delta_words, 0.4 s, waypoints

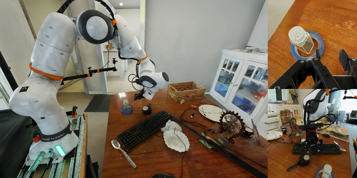R 20 479 773, -49 74 47, 82 19 54, 39. Camera 605, -1 45 89, 100 2 0

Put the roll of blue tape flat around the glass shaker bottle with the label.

R right 6 up 28 near 16 tipnear 2 tipleft 1 open 47
